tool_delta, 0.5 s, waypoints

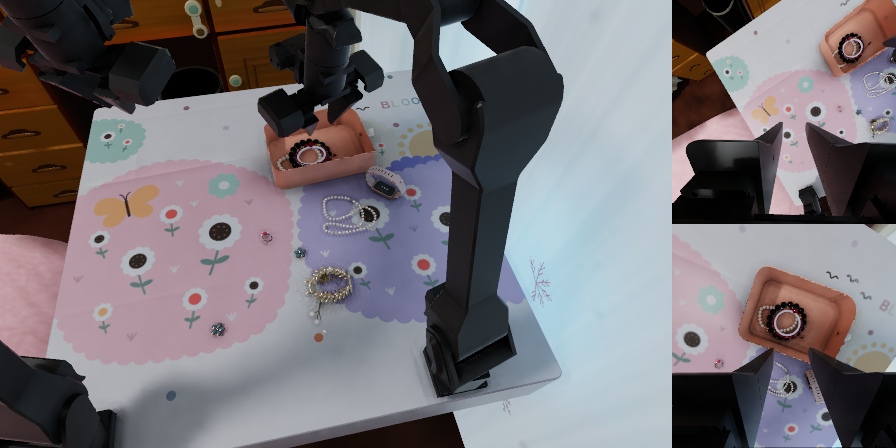R -25 449 495, -10 98 16, 80 -2 60, 39. L -266 330 401, 2 98 20, 95 5 -31, 26. Camera 563, 0 83 56, 100 0 0

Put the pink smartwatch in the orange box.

R476518471506500479499 L500500500500500500502
